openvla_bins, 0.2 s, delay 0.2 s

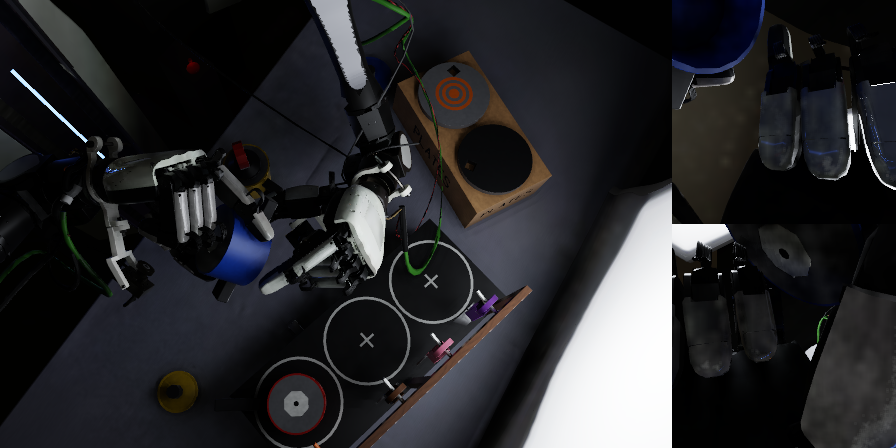R -114 32 603, 74 33 59, -67 44 60, 78, tips 41 123 72, 44 17 78, 22 74 7, 36 73 -8, 46 74 -26. L -85 31 627, -88 -13 -45, 28 62 -73, 90, tips 43 -126 68, 42 -8 73, 24 -71 8, 36 -69 -6, 50 -67 -21. Camera 833, 0 -28 -96

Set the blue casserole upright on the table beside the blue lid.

128 128 128 128 128 128 93 128 128 128 128 128 128 128 128 128 128 128 128 128 128 128 123 128 126 128 128 128 250 128 128 128 128 128 128 128 128 128 128 128 128 128 128 128
